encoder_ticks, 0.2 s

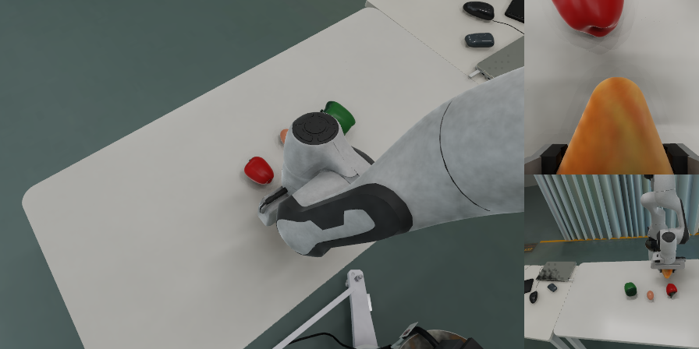R joints 1 20 0 -139 1 157 50, 485 2 57, -3 1 -100, -10 -99 0, 66. Camera 320 251 755, 35 -30 -89, -65 -76 0
2056,2276,2043,471,2059,3832,2621,66

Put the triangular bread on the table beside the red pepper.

2057,2314,2038,487,2054,3872,2623,67
